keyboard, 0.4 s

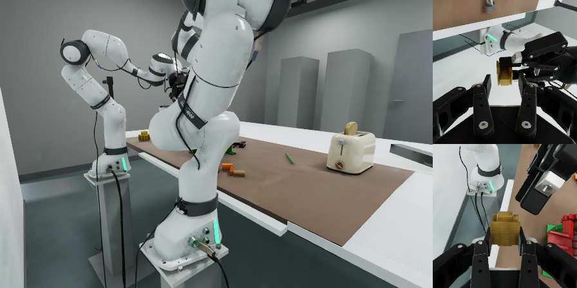R -173 32 1046, -56 72 39, 62 6 78, 37. L -186 2 1095, 19 53 -83, 52 -77 -37, 44. Camera 327, 0 22 98, 100 0 0

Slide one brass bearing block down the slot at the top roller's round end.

R> s1 x37 L> a6 f5 s17 j1
